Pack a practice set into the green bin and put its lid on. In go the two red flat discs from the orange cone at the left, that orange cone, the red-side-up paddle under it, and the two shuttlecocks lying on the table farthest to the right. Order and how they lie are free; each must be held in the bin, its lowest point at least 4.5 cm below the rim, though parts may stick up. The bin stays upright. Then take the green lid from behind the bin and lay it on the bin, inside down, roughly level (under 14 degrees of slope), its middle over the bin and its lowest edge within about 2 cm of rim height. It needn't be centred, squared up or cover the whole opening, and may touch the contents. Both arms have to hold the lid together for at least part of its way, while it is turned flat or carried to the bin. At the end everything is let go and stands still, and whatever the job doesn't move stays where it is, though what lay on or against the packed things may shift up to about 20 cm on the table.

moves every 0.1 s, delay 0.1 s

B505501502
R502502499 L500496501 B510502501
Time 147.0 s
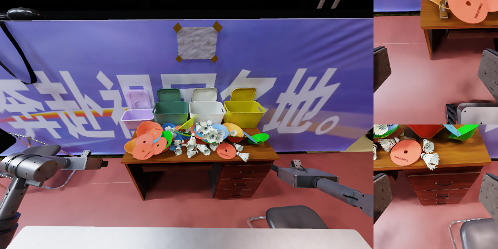C537 R614630342502563578600501496078e611605195 L395630348502582557600500497078e385622233 E500537

R502502499 L500496502 B514502500
R501501499 L500498501 B517503500
R501501499 L500498501 B518504500
R502502499 L500498501 B518504501
L500498501 B519504501
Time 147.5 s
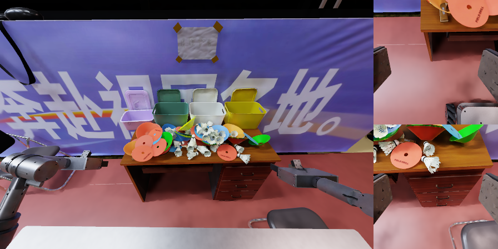C538 R611633340502563578600501497078e608607192 L392632345502582557600500497078e382625229 E500537

B519504500
B519504500
B518504500
B518504501
B518504501
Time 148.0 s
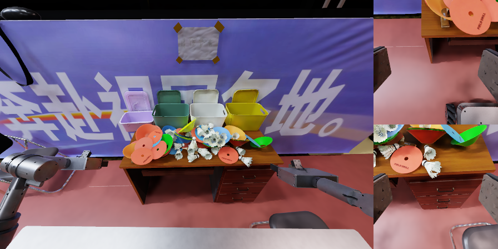C539 R612638338500563578600501499078e612613191 L393638339501582557600500499078e385630223 E500537

B518504501
B519504500
B519504500
B519504500
B518504500
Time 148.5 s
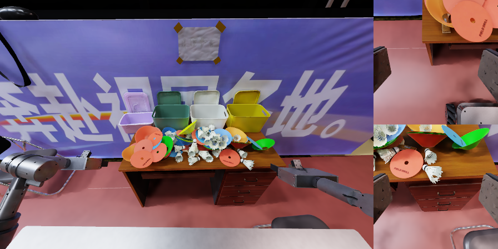C538 R612634340502563578600501497078e609609192 L393634344502582557600500498078e383626228 E500537

B518504500
B518504501
B518504501
B518504501
B518504500
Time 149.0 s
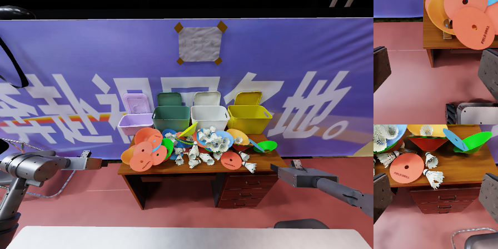C537 R612634341502563578600501496078e608609193 L393633347502582557600500497078e382626232 E500537

B518504500
B519504500
B519504501
B519504501
B519504500
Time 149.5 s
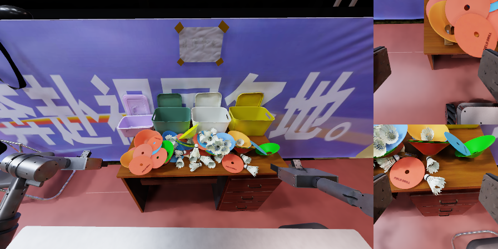C537 R611634342502563578600501497078e608609195 L392634347502582557600500497078e382626232 E500537

B518504500
B518504501
B518504501
B518504500
B518504500
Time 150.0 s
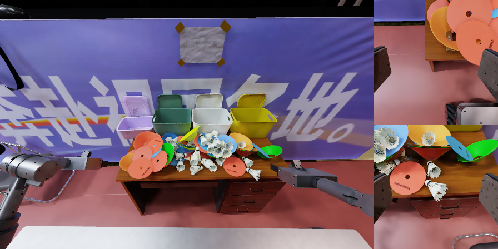C538 R609633336502563578600501496078e605608189 L390633342502582557600500497078e379625226 E500537

B518504500
B518504501
B519504501
B519504501
B519504500
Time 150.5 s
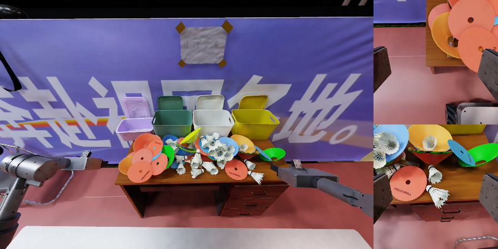C538 R615636339502563578600501497078e612611191 L396636344502582557600500497078e386628228 E500537

B519504500
B518504501
B518504501
B518504500
B518504500
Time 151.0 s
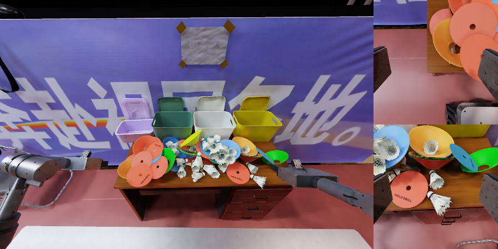C537 R609634343502563578600501497078e607609195 L390634347501582557600500498078e380626231 E500537

B518504501
B518504501
B518504500
B519504500
B519504500
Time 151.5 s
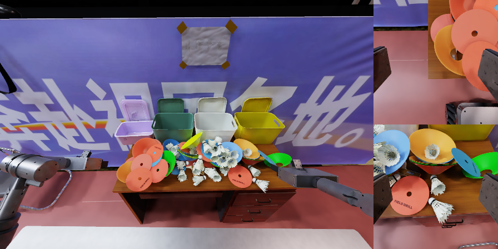C537 R611632341502563578600501497078e609607194 L392632345502582557600500498078e382624230 E500537

B519504501
B518504501
B518504500
B518504500
B518504501
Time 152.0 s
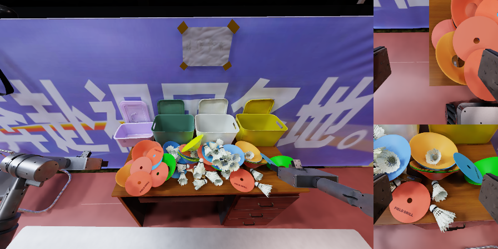C537 R611629341502563578600501497078e608604194 L392629346502582557600500497078e381621231 E500537

B518504501
B518504500
B518504501
B519504501
B519504500
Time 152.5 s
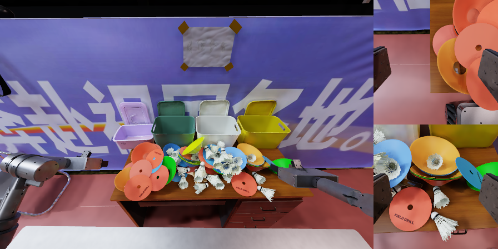C537 R611633340502563578600501497078e608608192 L392633345502582557600500497078e382625230 E500537

B519504500
B518504501
B518504501
B518504500
B518504500
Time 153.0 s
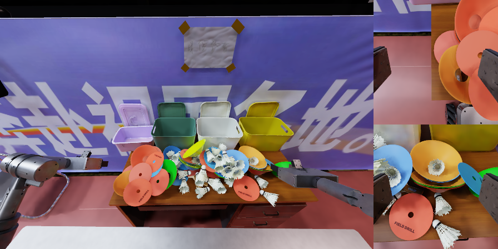C538 R607637340502563578600501497078e605612193 L388637344502582557600500498078e378629229 E500537

B519504501
B519504501
B519504500
B518504500
B518504501
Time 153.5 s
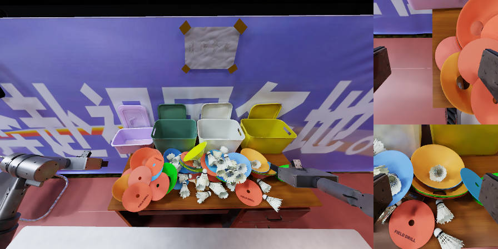C536 R611632342501563578600501497078e609606195 L392631346501582557600500498078e383623230 E500537

B518504501
B518504501
B518504501
B518504500
B518504500
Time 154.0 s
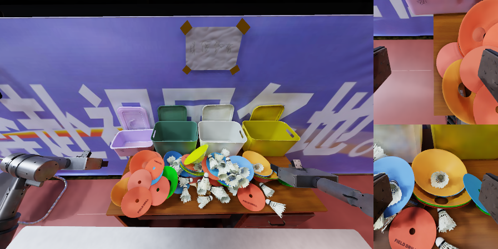C537 R611634343501563578600501497078e609609196 L392634347501582557600500498078e383626231 E500537

B519504501
B519504500
B519504500
B518504501
B518504501
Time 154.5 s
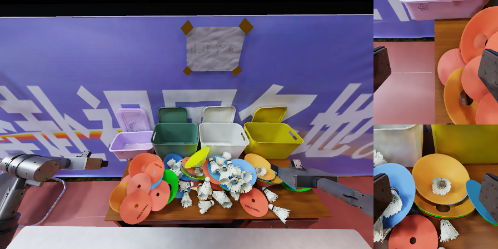C537 R611634342502563578600501497078e609608195 L392633347502582557600500498078e382625231 E500537

B518504500
B518504500
B518504501
B518504501
B519504501
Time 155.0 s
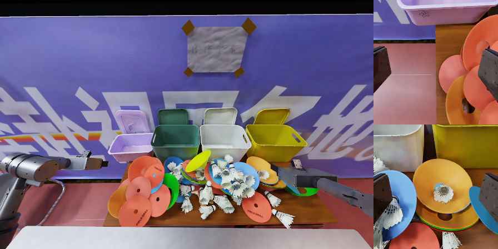C538 R610633342501563578600501498078e609608194 L391633344501582557600500499078e383625228 E500537

B519504500
B519504500
B518504501
B518504501
B518504500
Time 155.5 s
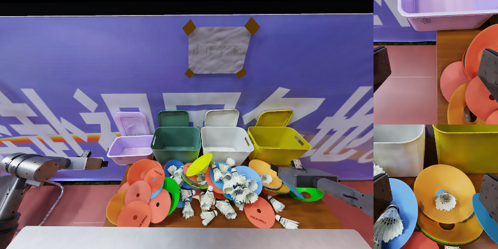C537 R612635344501563578600501498078e611610197 L393634346501582557600500499078e385627230 E500537

B518504500
B518504501
B518504501
B519504500
B519504500
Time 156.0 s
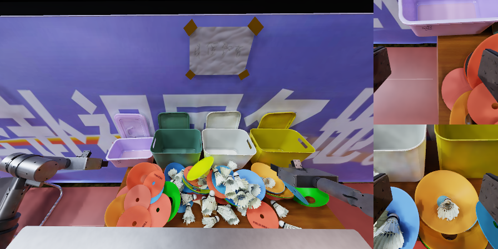C538 R611636340502563578600501496078e607611192 L392636346502582557600500497078e382628231 E500537

B519504501
B514503500
B508502500
hold
hold
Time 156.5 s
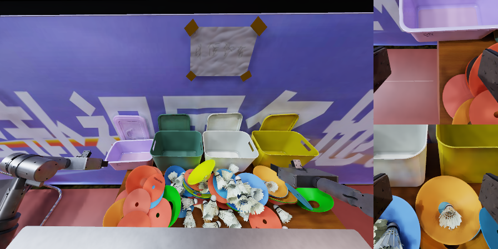C537 R611635342501563578600501498078e611610194 L392635343501582557600500499078e385626225 E500537

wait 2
L500503492503499497500
L501506485507497494500
L500515469512494489500
L500519459517492485500
L499525446518490481500e539385383
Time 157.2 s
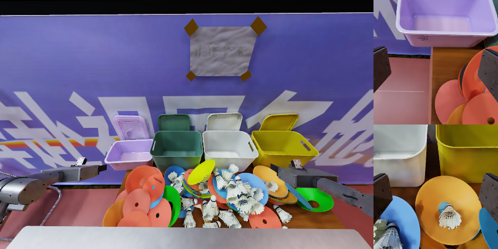C537 R611635342501563578600501498078e611610194 L393637336507571571599488502078e394614201 E500537

L499528438520488479500e482367405
L504532430517487477500e428372439
L508534424514485475500e386393479
L524534420509487474500e399424501
L523539417501485473500e429454511
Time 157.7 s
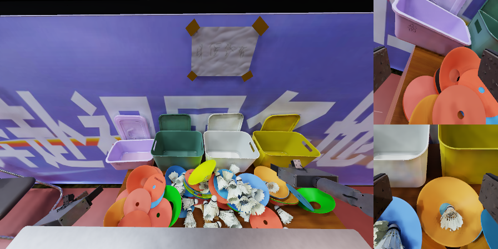C537 R611635342501563578600501498078e611610194 L399646313514540591587452508078e384568167 E500537

L531536427495489476500e465479509
L538526444493493479500
L538522451493493480500
L538523451493493480500
L534521457494494482500e492513507
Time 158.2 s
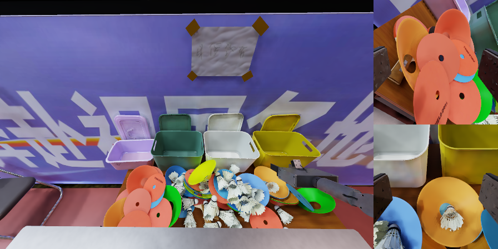C537 R611635342501563578600501498078e611610194 L417662280514542590556422528078e367558170 E500537

L532519460495494484500e491516509
L523513472497496488500
L515509483498498492500
L507504492499499496500
L502501498
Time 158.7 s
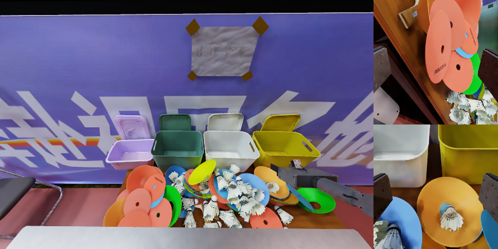C537 R611635342501563578600501498078e611610194 L429669264517545588534414538078e364564173 E500537

hold
hold
L502505503504501498460
L505510506508502496460
L509517512513504494470
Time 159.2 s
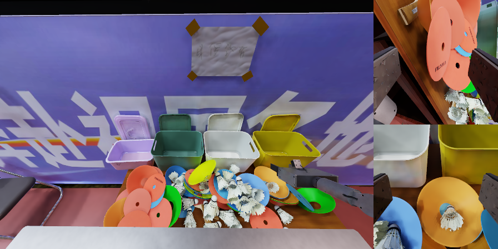C537 R611635342501563578600501498078e611610194 L430671264518542589532412534051e364568175 E500537

L512521517518504493487
L511516521514503495485
L511510521508503497488
L508506520504501498495
L506505520
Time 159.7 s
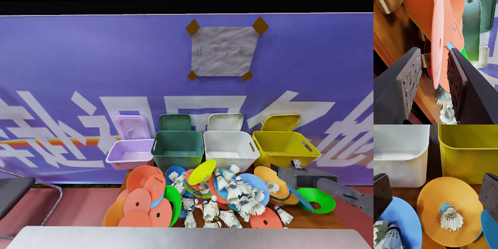C537 R611635342501563578600501498078e611610194 L435679272526521594525404514021e363589186 E500537

L506503518
L505503516
L503502509500500500479
L501500503500500500479
hold
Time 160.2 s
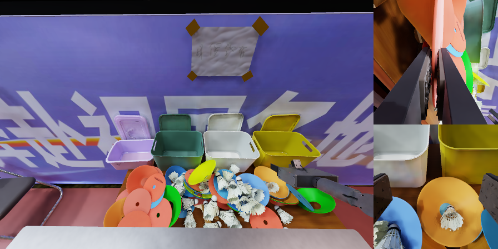C537 R611635342501563578600501498078e611610194 L437680280526519595524404513003e365593188 E500537

hold
hold
hold
L499492499
L498484499
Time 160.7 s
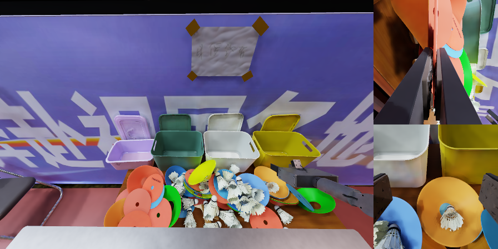C537 R611635342501563578600501498078e611610194 L438679280526519595524404512002e365592188 E500537

L496472497
L495462496
L496468496
L497478497
L498489498
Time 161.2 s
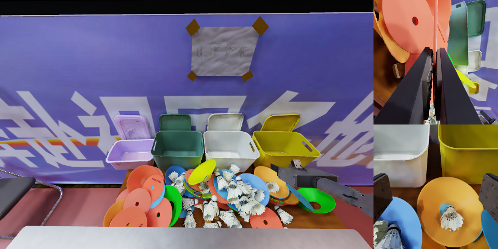C537 R611635342501563578600501498078e611610194 L435665279526519595524404513002e360582183 E500537

L499498499e502496496
Le503498497
hold
hold
hold
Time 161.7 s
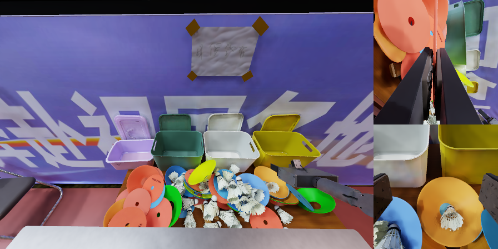C537 R611635342501563578600501498078e611610194 L435663279526519595524404513002e359580182 E500537

L503495509500503500499
L506490517499505499499
L509480532498508498499
L512475544498510498499
L514468554498512498499
L517466557497514497499
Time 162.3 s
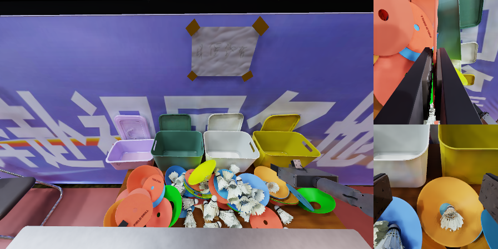C537 R611635342501563578600501498078e611610194 L440654294539522589523404513002e354580186 E500537

L516464560497514497499
L517465560497514497499e506525511
L517463560497514497499e521539510
L516463560498514497499
L518465561497514500499
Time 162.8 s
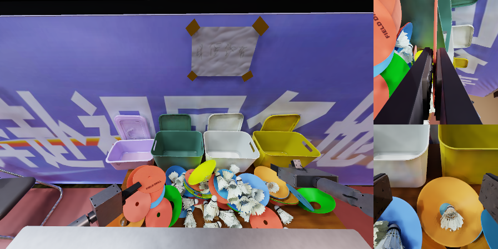C537 R611635342501563578600501498078e611610194 L449638325563525574521403515002e354592196 E500537

L522466562496514502499e543573557
L527468562496514505499e531568588
L531470562495515508499
L536474560494516513499
L539476559493517518499
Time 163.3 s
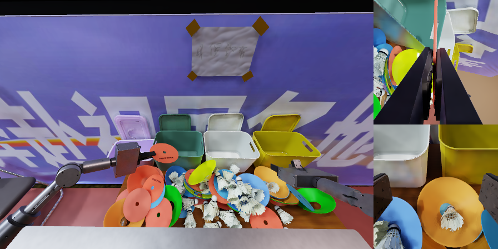C537 R611635342501563578600501498078e611610194 L462624355577539551534408520002e366620239 E500537

L542481556492517522499
L546482557492518525499
L545493553492517525499e553443621
L546502550492516524499e568438595
L537527537494511517499
